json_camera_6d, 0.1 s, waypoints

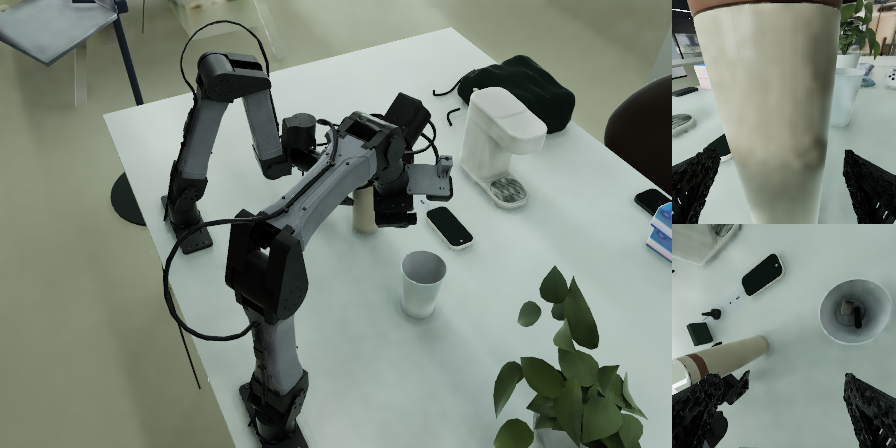R 116 -41 1089, 26 33 91, 0 94 -34, 89. L 56 -79 1333, 80 45 -40, -60 62 -51, 93. Camera 999, 0 -70 -71
{"right": {"position": [0.116, -0.041, 1.089], "rotation": [0.965, -0.088, -0.249, -0.002, 0.940, -0.342], "gripper": 0.089}, "left": {"position": [0.056, -0.079, 1.333], "rotation": [-0.016, -0.644, -0.765, -0.603, 0.616, -0.506], "gripper": 0.093}}

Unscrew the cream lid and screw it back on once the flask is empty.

{"right": {"position": [0.116, -0.040, 1.090], "rotation": [0.965, -0.079, -0.251, -0.012, 0.939, -0.343], "gripper": 0.090}, "left": {"position": [0.034, -0.084, 1.361], "rotation": [0.105, -0.666, -0.738, -0.562, 0.573, -0.597], "gripper": 0.094}}
